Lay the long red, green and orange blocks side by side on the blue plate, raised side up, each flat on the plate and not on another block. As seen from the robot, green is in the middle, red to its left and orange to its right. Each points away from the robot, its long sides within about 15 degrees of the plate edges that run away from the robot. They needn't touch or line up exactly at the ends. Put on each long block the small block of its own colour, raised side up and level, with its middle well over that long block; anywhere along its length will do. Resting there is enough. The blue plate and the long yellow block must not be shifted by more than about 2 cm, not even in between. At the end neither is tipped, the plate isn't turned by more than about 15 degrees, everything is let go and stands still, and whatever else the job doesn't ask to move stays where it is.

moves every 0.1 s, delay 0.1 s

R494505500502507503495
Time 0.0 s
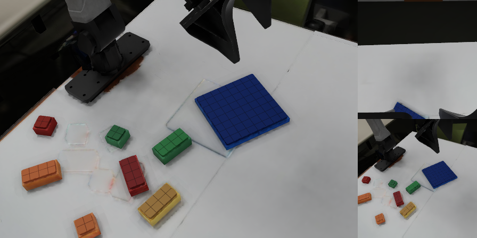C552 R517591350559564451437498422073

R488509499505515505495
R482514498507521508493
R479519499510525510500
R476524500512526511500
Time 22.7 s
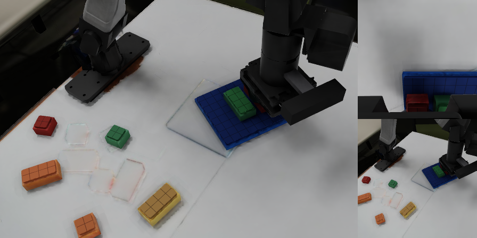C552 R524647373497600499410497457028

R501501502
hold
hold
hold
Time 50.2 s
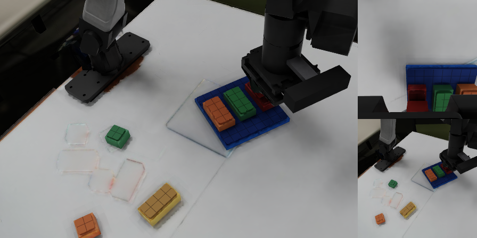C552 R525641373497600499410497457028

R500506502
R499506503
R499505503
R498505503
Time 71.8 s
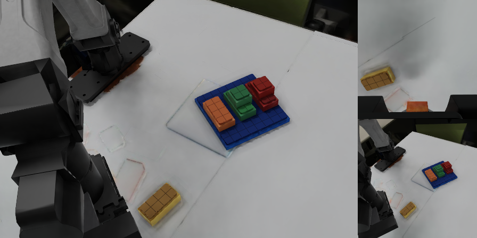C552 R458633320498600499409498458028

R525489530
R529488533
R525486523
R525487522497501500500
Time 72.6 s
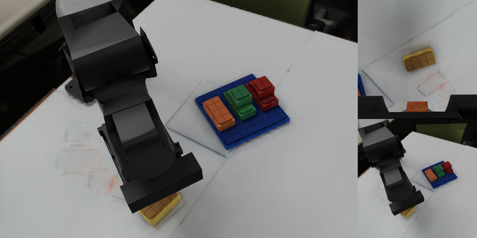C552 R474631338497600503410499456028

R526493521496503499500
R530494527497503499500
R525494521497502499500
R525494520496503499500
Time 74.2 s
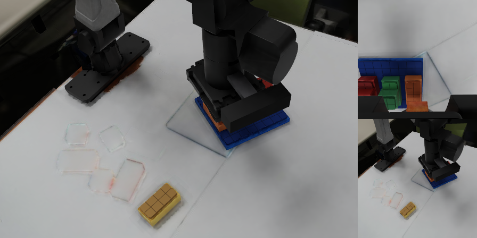C552 R503636365496600501409497458028

R504514498
R502513498
R502512498
R502511498
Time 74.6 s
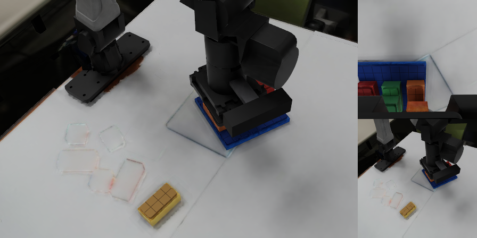C552 R504640365497600500409497459028

R502511498
R502508498
R501506499
R501503499
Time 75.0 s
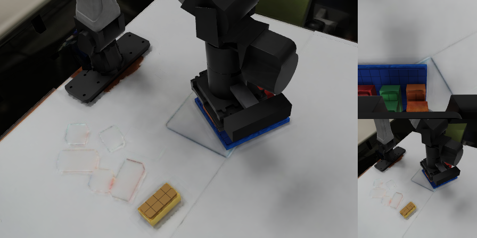C552 R504642364497600500409498459028

R500503500
R500502500
R500502500
hold
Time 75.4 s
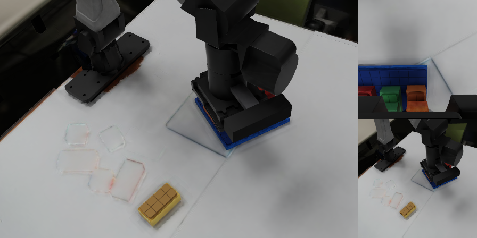C552 R504642364498600500409498459028

hold
hold
hold
hold
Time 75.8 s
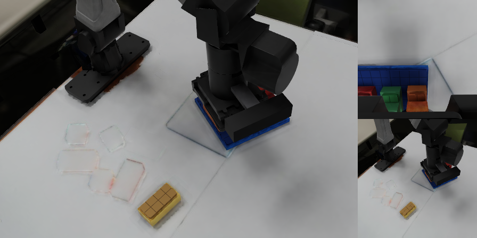C552 R504643365498600500409498459028

hold
R499500499500500501514
R499500499500500501513
R499500500500500501509
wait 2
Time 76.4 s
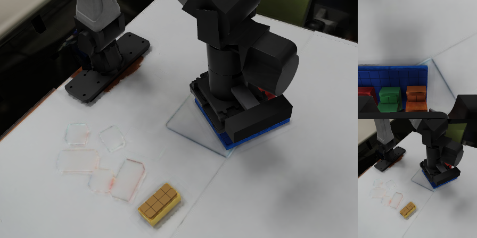C552 R504643364497600500409497459039

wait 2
R500487500
R500475500
R501458499
R502445499
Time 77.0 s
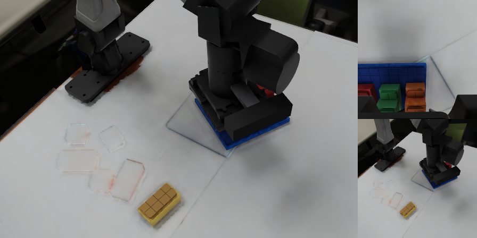C552 R504640365495600501409496458039

R500456500
R497470503
R494485505
R494492505
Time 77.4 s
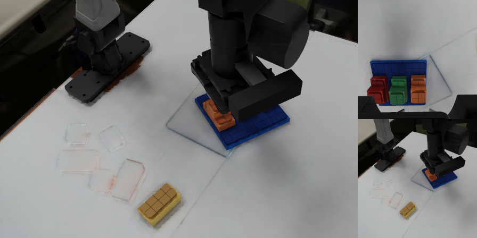C552 R505630363497600499409497459039

R498492502
R500493500
R501493499
R501494499
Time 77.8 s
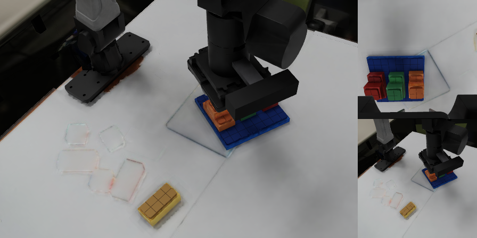C552 R504629364495600501409496458039

R502495499
R502497499
R502499499
hold
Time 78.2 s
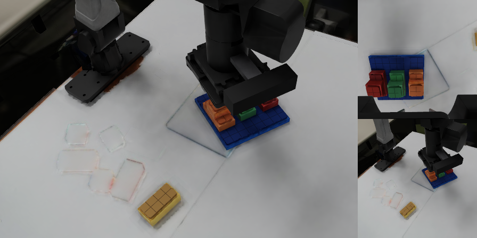C552 R504628365496600500409497459039

hold
hold
hold
hold
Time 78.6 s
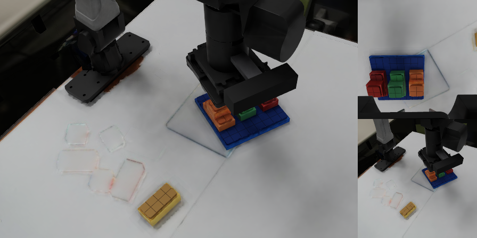C552 R504628364497600500409497459039

hold
hold
hold
hold
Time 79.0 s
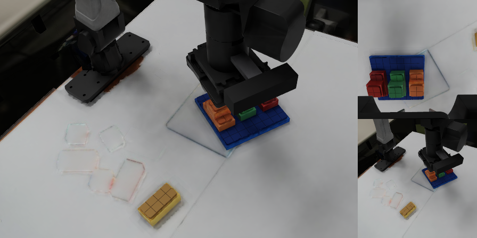C552 R504628364497600500409497459039

hold
hold
hold
hold
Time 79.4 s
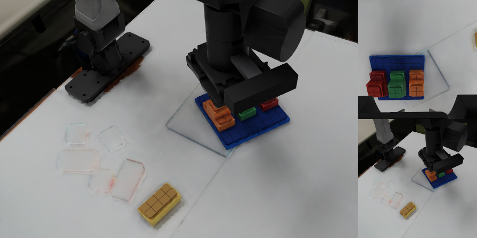C552 R504628364497600500409497459039

done
